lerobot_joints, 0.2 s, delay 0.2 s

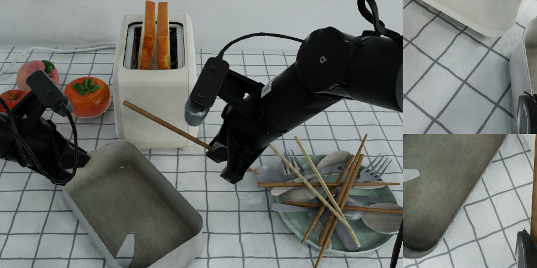R joints 28 114 -87 25 39 -59, 411 -3 116, 30 46 -84, 93 -33 15, 4. L joints 4 115 -69 -65 39 104, 452 200 56, 41 -53 -74, -79 -61 0, 2. Camera 12 30 520, 73 -2 -68, -1 -100 2
{"right_j1.pos": 27.9, "right_j2.pos": 113.7, "right_j3.pos": -87.4, "right_j4.pos": 25.2, "right_j5.pos": 39.2, "right_j6.pos": -58.7, "right_grip.pos": 4, "left_j1.pos": 3.6, "left_j2.pos": 115.1, "left_j3.pos": -69.1, "left_j4.pos": -64.6, "left_j5.pos": 39.2, "left_j6.pos": 104.2, "left_grip.pos": 2}

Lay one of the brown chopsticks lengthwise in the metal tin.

{"right_j1.pos": 39.8, "right_j2.pos": 104.9, "right_j3.pos": -80.2, "right_j4.pos": -7.5, "right_j5.pos": 37.1, "right_j6.pos": 14.8, "right_grip.pos": 0, "left_j1.pos": 3.6, "left_j2.pos": 115.1, "left_j3.pos": -69.1, "left_j4.pos": -64.6, "left_j5.pos": 39.2, "left_j6.pos": 104.2, "left_grip.pos": 0}
